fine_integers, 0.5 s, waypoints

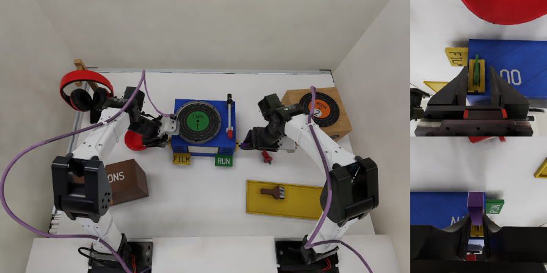R 354 -124 86, 0 17 -98, -100 4 0, 18. L 369 180 94, -2 -65 -76, 100 -2 -1, 31. Camera 35 49 887, 41 -2 -91, -1 -100 2
35356,-12428,8602,-20871,21700,1866,1790,36940,17971,9406,18357,18047,-6857,3074

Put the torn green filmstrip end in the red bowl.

35357,-12427,8601,-20871,21691,1880,0,36400,17601,8907,18571,17937,-6839,3160
